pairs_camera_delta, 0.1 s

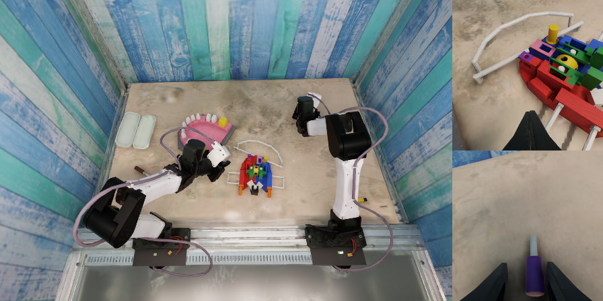R 375 -191 1152, 35 -44 83, 91 36 -19, 31. L 5 48 942, 74 -8 67, 49 74 -46, 0. Camera 924, -2 -50 -86

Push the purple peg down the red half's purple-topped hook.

R: position x=+5 y=+3 z=+2 rotation rx=-0.9 ry=+0.9 rz=-0.5 grip=-1
